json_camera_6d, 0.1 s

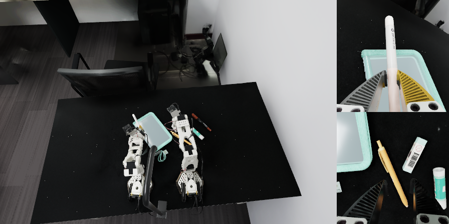R 60 78 974, 0 36 93, 84 -51 20, 25. L -141 74 993, -3 -54 84, 84 -47 -27, 11. Camera 976, -2 -49 -87
{"right": {"position": [0.060, 0.078, 0.974], "rotation": [-0.543, -0.785, 0.299, 0.840, -0.506, 0.198], "gripper": 0.025}, "left": {"position": [-0.141, 0.074, 0.993], "rotation": [-0.544, -0.699, -0.465, 0.839, -0.474, -0.269], "gripper": 0.011}}

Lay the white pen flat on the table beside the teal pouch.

{"right": {"position": [0.067, 0.101, 0.990], "rotation": [-0.680, -0.665, 0.308, 0.733, -0.623, 0.274], "gripper": 0.025}, "left": {"position": [-0.192, 0.057, 1.007], "rotation": [-0.372, -0.804, -0.464, 0.917, -0.396, -0.050], "gripper": 0.000}}
